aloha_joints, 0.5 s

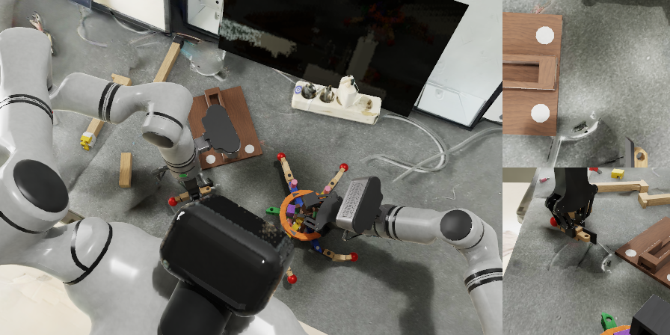R joints 37 90 -128 -73 104 57 -80, 298 -22 104, -5 71 -71, 100 8 0, 26. L joints -39 -77 139 117 -60 -82 -39, 217 203 88, 1 0 -100, -64 -77 -1, 15. Camera 2 -65 1013, 32 19 -93, 51 -86 0
[-0.681, -1.344, 2.425, 2.044, -1.051, -1.430, -0.681, 0.23, 0.646, 1.568, -2.229, -1.278, 1.812, 0.989, -1.398, 0.40]

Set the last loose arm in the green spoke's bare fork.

[-0.922, -1.543, 2.464, 1.825, -1.100, -1.458, -0.509, 0.00, 0.646, 1.568, -2.229, -1.278, 1.812, 0.989, -1.398, 0.00]
